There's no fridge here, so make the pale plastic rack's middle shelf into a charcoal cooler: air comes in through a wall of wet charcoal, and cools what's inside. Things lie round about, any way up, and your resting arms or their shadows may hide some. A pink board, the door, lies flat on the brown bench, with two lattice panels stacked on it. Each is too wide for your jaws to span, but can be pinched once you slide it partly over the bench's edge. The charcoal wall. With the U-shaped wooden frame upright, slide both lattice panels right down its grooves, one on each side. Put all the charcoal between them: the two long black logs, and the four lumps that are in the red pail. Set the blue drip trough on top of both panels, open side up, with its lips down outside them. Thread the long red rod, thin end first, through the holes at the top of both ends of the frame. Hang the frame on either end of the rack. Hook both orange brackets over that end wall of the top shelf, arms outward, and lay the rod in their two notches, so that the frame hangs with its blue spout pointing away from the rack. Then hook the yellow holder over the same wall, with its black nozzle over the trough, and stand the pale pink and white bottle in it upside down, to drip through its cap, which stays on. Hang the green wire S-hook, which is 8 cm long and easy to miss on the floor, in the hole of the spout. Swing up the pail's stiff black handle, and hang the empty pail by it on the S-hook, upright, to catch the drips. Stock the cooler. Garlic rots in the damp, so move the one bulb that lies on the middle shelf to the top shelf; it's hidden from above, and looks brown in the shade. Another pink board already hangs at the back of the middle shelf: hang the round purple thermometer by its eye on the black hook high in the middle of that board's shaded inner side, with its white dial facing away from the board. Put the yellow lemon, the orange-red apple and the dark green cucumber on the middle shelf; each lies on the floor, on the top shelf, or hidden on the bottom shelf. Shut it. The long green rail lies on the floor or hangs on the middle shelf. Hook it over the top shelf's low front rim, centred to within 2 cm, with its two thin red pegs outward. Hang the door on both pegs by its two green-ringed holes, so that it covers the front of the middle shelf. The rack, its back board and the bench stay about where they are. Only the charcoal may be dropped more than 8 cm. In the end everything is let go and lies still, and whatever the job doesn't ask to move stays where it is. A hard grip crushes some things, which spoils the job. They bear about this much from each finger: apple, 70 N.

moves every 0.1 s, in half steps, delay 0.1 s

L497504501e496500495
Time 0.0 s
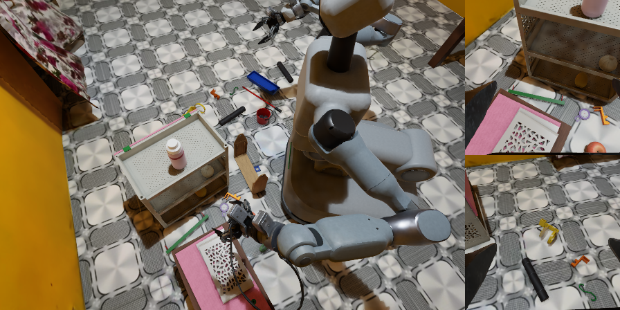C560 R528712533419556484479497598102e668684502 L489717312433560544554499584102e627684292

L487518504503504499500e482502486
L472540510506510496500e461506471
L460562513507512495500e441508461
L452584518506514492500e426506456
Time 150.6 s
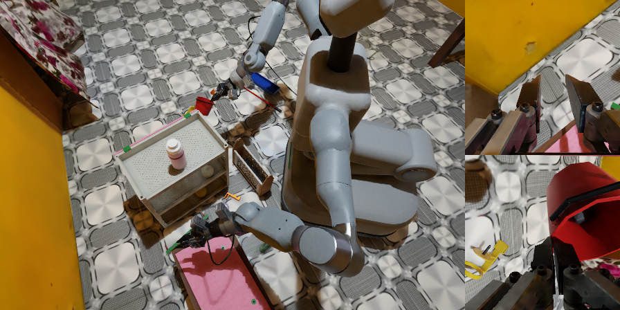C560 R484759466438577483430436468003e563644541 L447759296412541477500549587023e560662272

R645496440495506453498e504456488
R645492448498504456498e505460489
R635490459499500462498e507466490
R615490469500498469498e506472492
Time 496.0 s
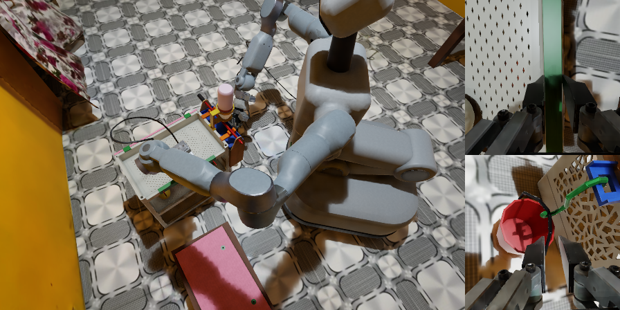C560 R501802444477570433419448473015e554678538 L453748365514595527558514419016e513646297

hold
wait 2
L498502499501500498514
L498502499501500498512
L499500497500500500510
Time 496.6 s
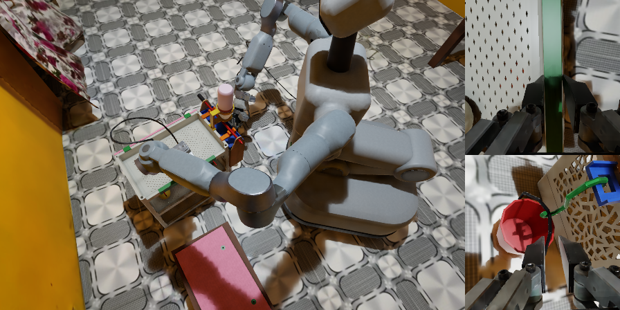C560 R501802444477570433419448473015e554678538 L453748365515595527557514419026e513646297

hold
hold
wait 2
L496476494
L493456487
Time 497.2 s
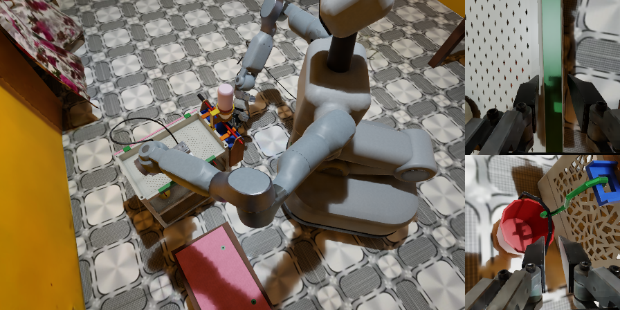C560 R501802444477570433419448473015e554678538 L453747364515595527557513419027e514645297

L488440487
L487436486
L486422488
L486412488e513458505
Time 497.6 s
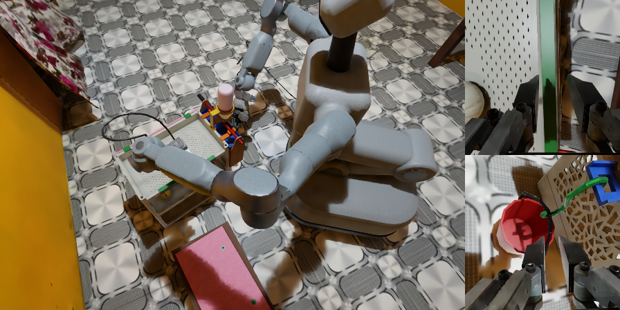C560 R501802444477570433419448473015e554678538 L452732361516595527557513419027e516640296

L485404490e513450509
L488404485
L487404486499498502472
L488404489499498502472
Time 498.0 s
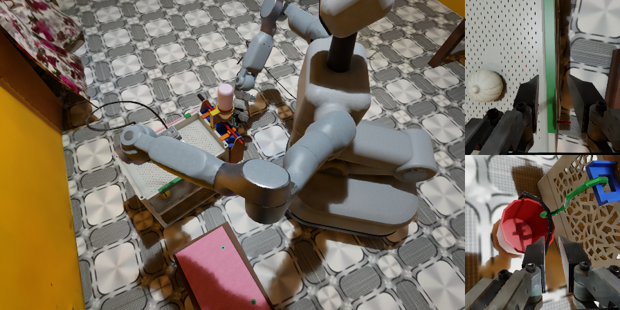C560 R501802444477570433419448473015e554678538 L451716358516595527557513419017e518634297

L488440496501500503483e506464514
L490480497e503480508
L498502495
hold
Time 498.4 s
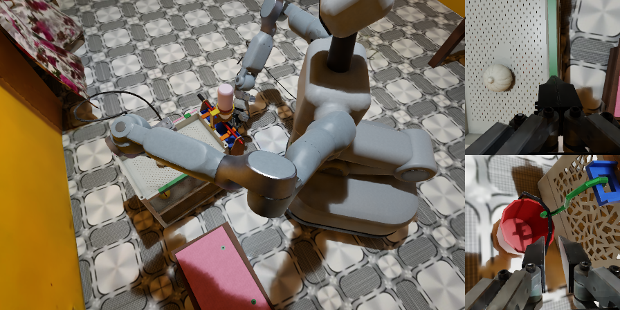C560 R501802444477570433419448473015e554678538 L450709358515595527557514419000e519630298

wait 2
L492516494502490496500e496506500
L475570469509464487500e489530495
L455650421513430475500e483562485
L449726346505400469500e483590476
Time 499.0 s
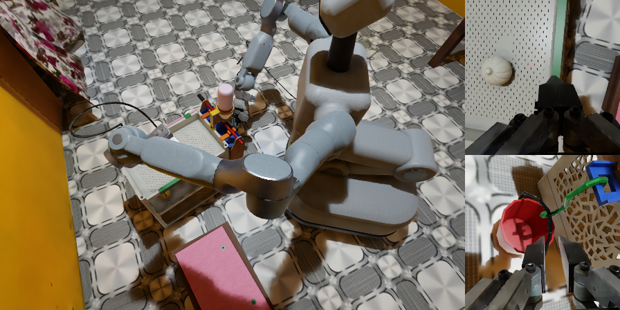C560 R501802444477570433419448473015e554678538 L442728349513591539583512445000e518637296

L464774264489382469500e492604471
L493676330487430482500e498564481
L528676283476432485500e508562479
L546702203461410489500e512574477
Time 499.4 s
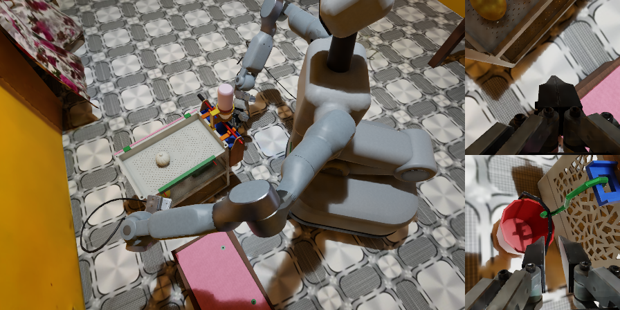C560 R501802444477570433419448473015e554678538 L437762316501593537600501495000e518651292

L575656253465438484500e515556479
L592608266462452487500e518544482
L579584266457452496500e514542487
L586560322469468491500e516530486
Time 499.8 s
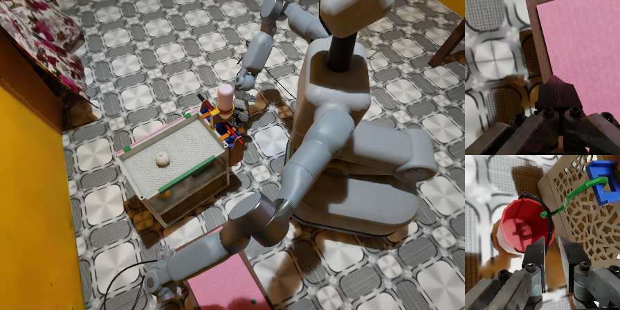C560 R501802444477570433419448473015e554678538 L455791261498600507592499540000e520660289

L552524407485486495500e508516493
L509508469494496499500e499506502
L510504480
L505502496
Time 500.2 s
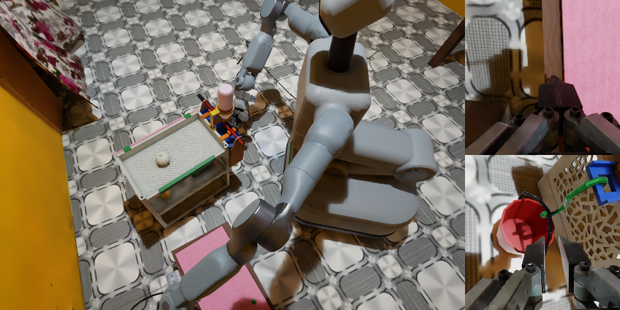C560 R501802444477570433419448473015e554678538 L461794249500600500589500546000e521663288

hold
hold
hold
hold
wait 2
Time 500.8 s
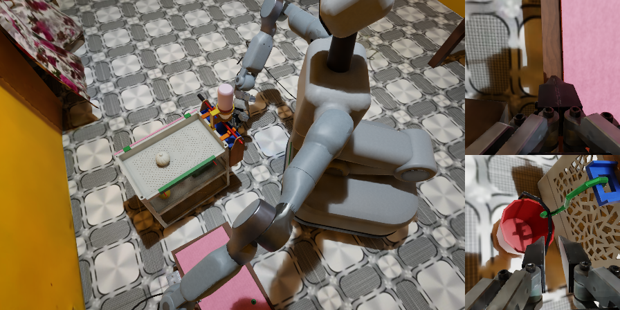C560 R501802444477570433419448473015e554678538 L462794249501600500589500546000e521664288

hold
L499512502
L499524502
L502526501
L503524499
L501524498
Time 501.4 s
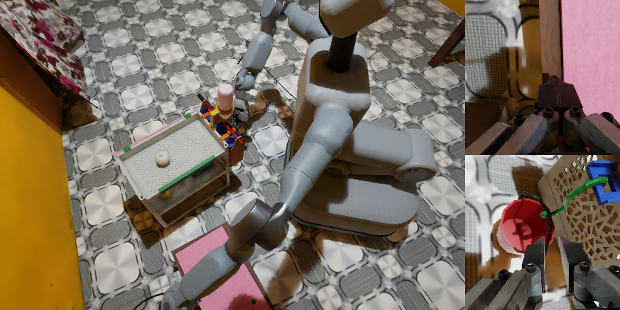C560 R501802444477570433419448473015e554678538 L462799249501600500589499546000e519667290

L500524500
L499522497
L498512499
L498504499
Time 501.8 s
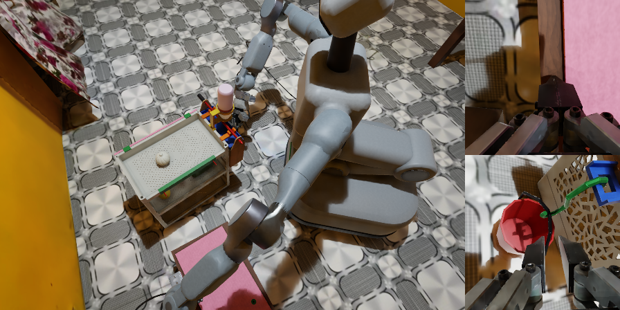C560 R501802444477570433419448473015e554678538 L462803249501600500589499546000e519669290

L509500505
L519500512
L524500515
L523500516
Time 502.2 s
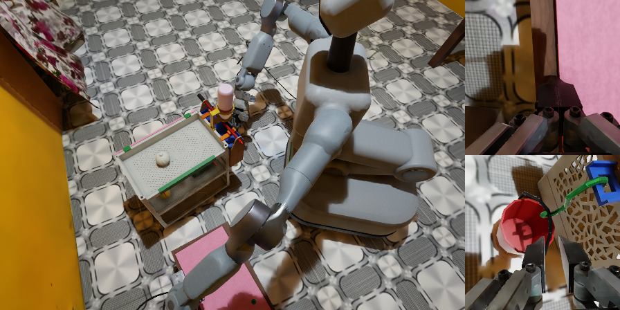C560 R501802444477570433419448473015e554678538 L464803250500600499589500546000e520667289

L526500515
L526502515
L526502515
L527502518
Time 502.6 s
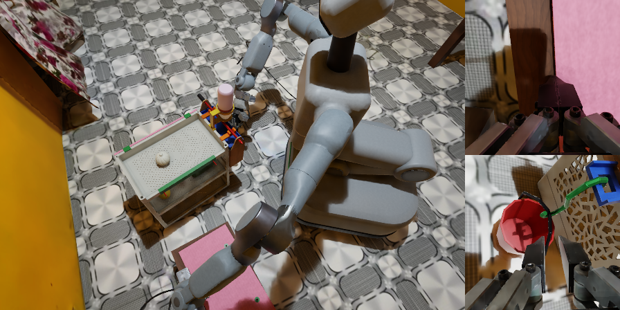C560 R501802444477570433419448473015e554678538 L469803253500600499589500546000e524664286

L526502515
L523500516
L522500514
L522502514
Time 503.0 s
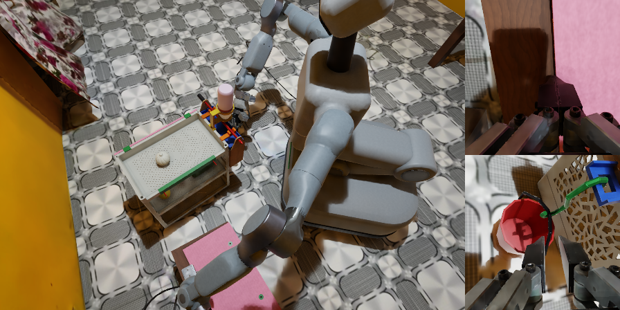C560 R501802444477570433419448473015e554678538 L473802255500600499589500546000e528662284

L517502511
L510500507
L504500505
L502486501
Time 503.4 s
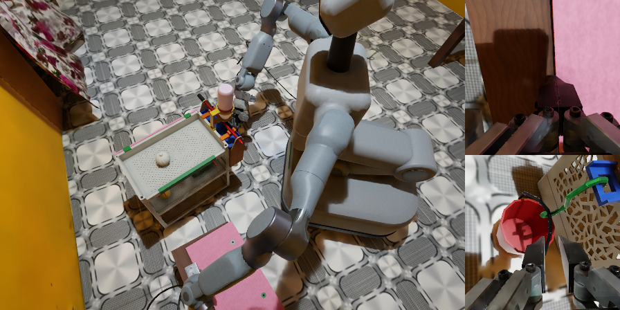C560 R501802444477570433419448473015e554678538 L475802256501600500589500546000e531660282

L500470500
L496458500
L495454502
L495472504
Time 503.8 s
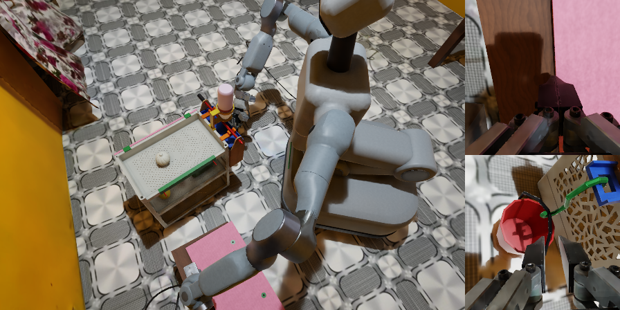C560 R501802444477570433419448473015e554678538 L474795255501600499589499546000e534658280

L497492505
L503502504
hold
hold
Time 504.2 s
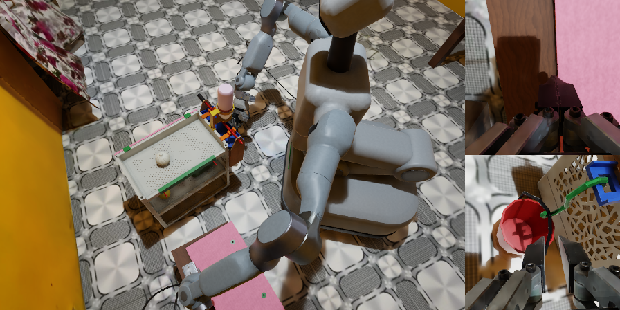C560 R501802444477570433419448473015e554678538 L474794256500600500589500546000e538657278

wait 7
L500466500
L500434500
L488404505
L483388511
L477382515504498506500
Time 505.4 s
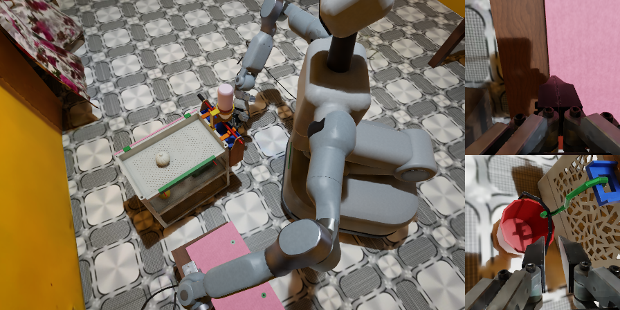C560 R501802444477570433419448473015e554678538 L478777253504600498589497545000e550661274

L472380519504498509500e571594489
L468374519505498512500
L476372508503500508500
L487380504502500505524
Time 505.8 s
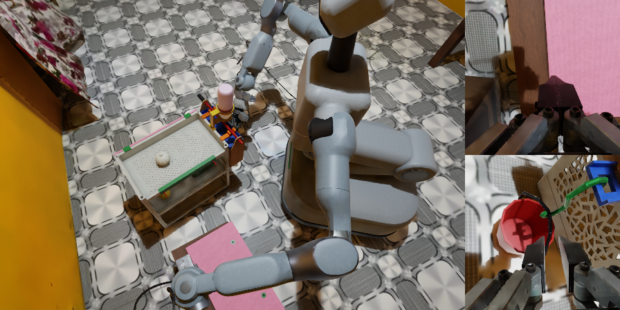C560 R501802444477570433419448473015e554678538 L475754256501600500589499546000e562672272

L497414496499500502524
L504430497500498500519e503432499
L492426507500502500506e493430501
L487442512e490444502
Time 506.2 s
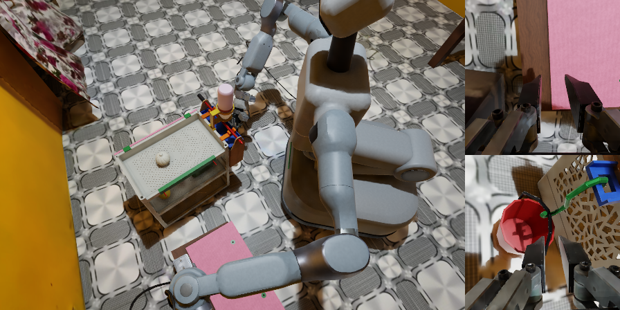C560 R501802444477570433419448473015e554678538 L476744254500600500588500547023e564664271

L487458512e487460503
L490476511e490474502
L495490504
hold
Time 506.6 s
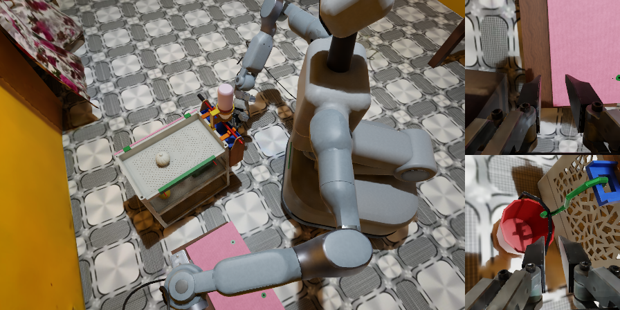C560 R501802444477570433419448473015e554678538 L474739256500600500589500546023e563659271

hold
hold
hold
L494504520503504499500e495502502
L481518576513516500500e483508503
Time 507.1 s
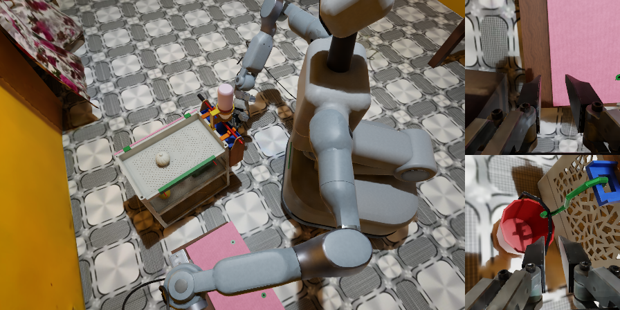C560 R501802444477570433419448473015e554678538 L474739256500600501589500545023e561660272

L469534657527532500500e469520504
L471546728541546499500e459534506
L494544784555556499500e453544509
L529528818566558498500e456556511
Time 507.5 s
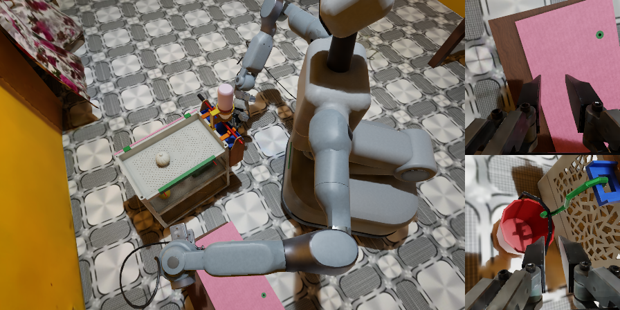C560 R501802444477570433419448473015e554678538 L469747300504595530598491516023e556666273

L574504830574558495500e464572513
L559498705547536495500e482552509
L582474690549532496500e488554510
L612424734574536495500e495568513
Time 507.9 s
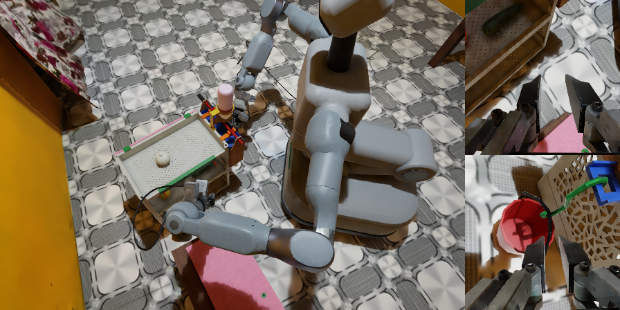C560 R501802444477570433419448473015e554678538 L480744351520575563598490482023e550678275

L653396751587542488500e500588518
L643374690580532489500e512582520
L623364637573522490500e523572516
L600374589561514491500e528558515
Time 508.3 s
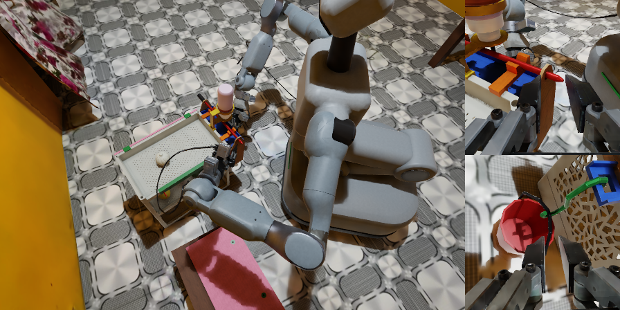C560 R501802444477570433419448473015e554678538 L509719394542525587590502456023e552691278

L572402552546510494500e526542511
L542440528527506496500e514526507
L517476511510502498500e507510504
L503494504
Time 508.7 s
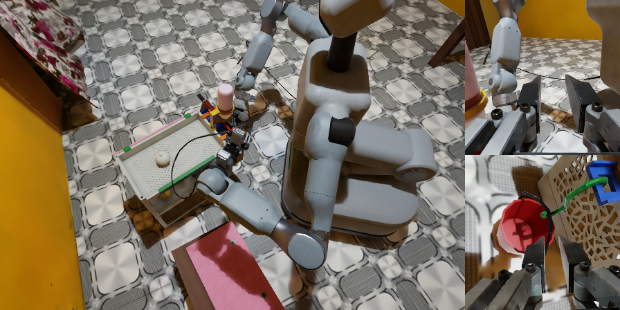C560 R501802444477570433419448473015e554678538 L519706401547504588588509453023e555698280

hold
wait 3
L491496500503496495500e504506502
L469490500513488480500e516526508
L434492493525474459500e535554520
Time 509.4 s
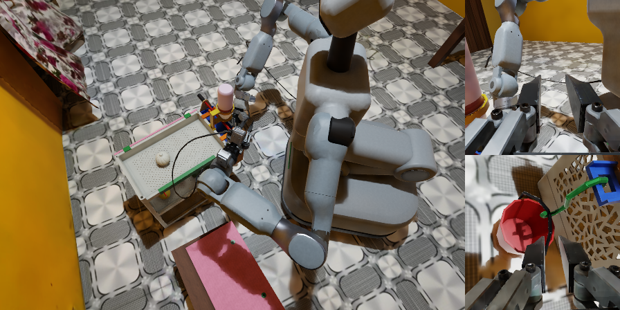C560 R501802444477570433419448473015e554678538 L517704402544498590590507456023e558703282

L396506474535460439500e558576532
L366534441544450423500e584588543
L350584394548440410500e610588556
L358648342550430402500e639578566
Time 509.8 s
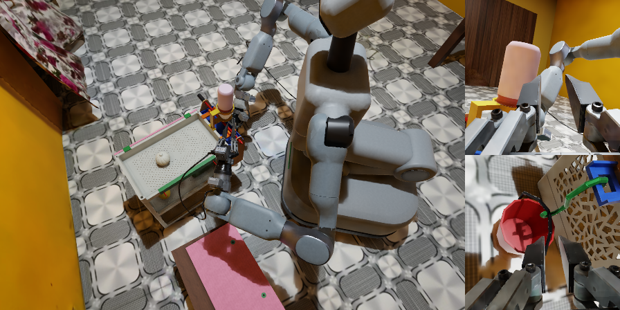C560 R501802444477570433419448473015e554678538 L491707391500455589593467484023e573716290

L398714291552422398500e661558576
L458652362529452439500e601526545
L508680343525450438500e605510549
L554732267537426423500e641500572
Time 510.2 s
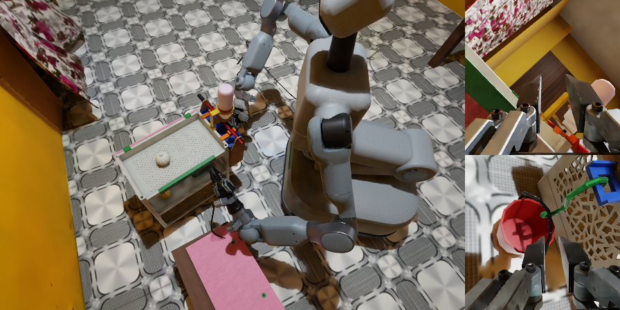C560 R501802444477570433419448473015e554678538 L477738357439448560566425502023e598726302

L568698340523450442500e603494553
L615678345517452448500e592482549
L670688299525434443500e608470566
L653656367514456455500e583474549
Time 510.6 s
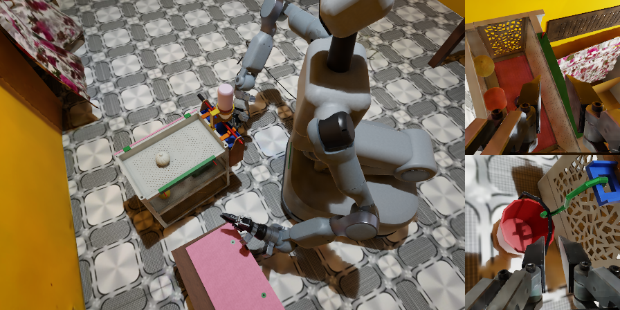C560 R501802444477570433419448473015e554678538 L501782317404477515523403503023e618724313

L650612395507464463500e563472539
L652588387509458469500e559470539
L650584417507468470500e552470534
L564532467502488487500e520488513
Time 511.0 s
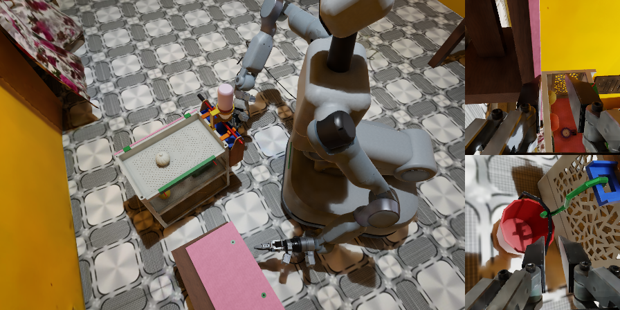C560 R501802444477570433419448473015e554678538 L530802299400500490500400500023e631719322

L509502487
hold
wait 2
L488500496
L476500494
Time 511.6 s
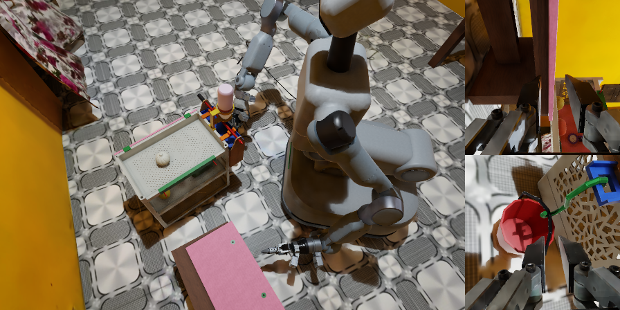C560 R501802444477570433419448473015e554678538 L530802297401501489499400500023e632718323

L469496495
L466494496
L474496498
L474496498
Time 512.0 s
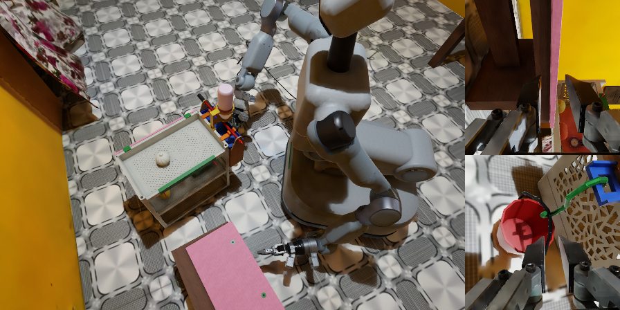C560 R501802444477570433419448473015e554678538 L525802297401501489499400500023e631719322

L471498496
L466496496e482506482
L471494496e483504480
L473498504
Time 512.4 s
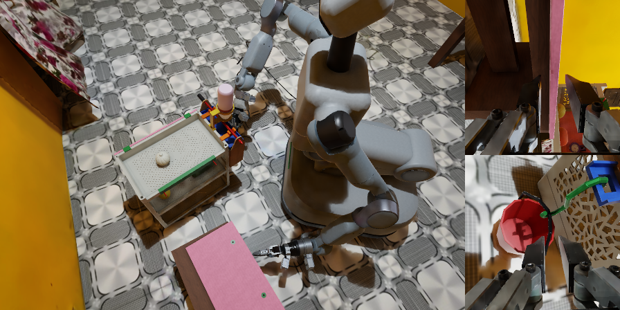C560 R501802444477570433419448473015e554678538 L520802295401500489500400500023e629720320

L471500503
L479498503
L489498503
hold
